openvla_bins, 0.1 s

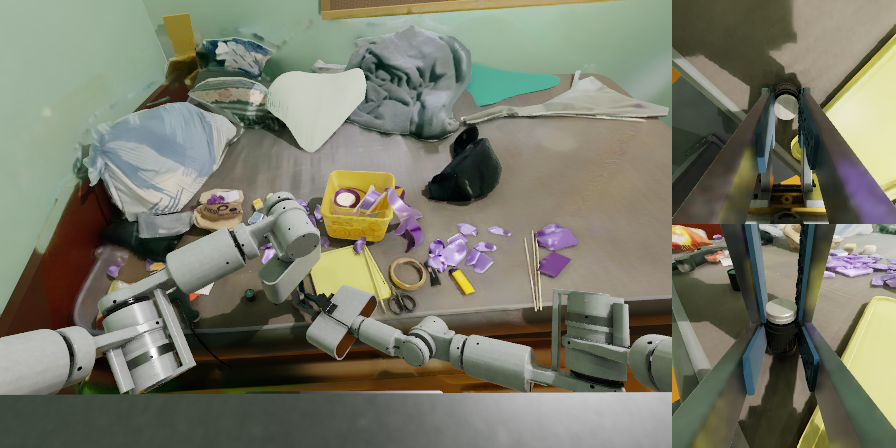R -87 194 814, -75 -16 64, 58 -63 52, 23. L -91 174 794, 2 64 77, 57 -63 52, 18. Base. Camera 765, -2 -65 -76

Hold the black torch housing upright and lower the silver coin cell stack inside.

128 128 128 128 128 128 52 127 128 128 128 128 128 37 128 128 128
